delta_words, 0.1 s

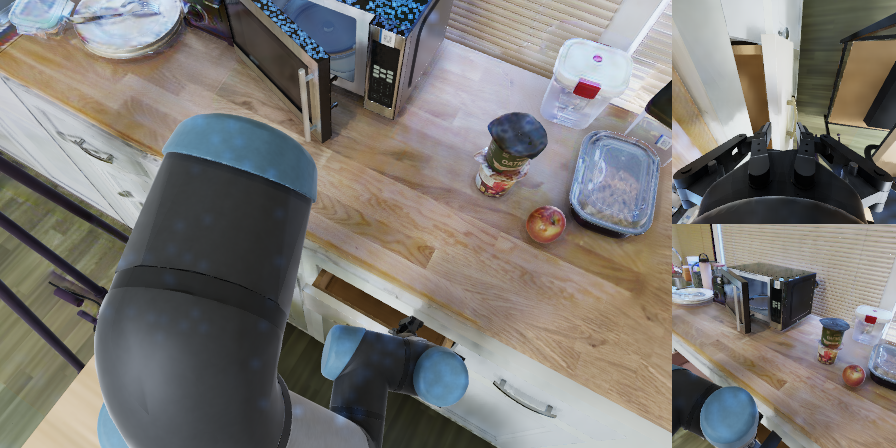R 103 931 212, -14 92 36, -50 25 -83, 39. Camera 879, 0 89 46, 100 0 0

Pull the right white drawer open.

R right 4 away 5 tipnear 1 open 1
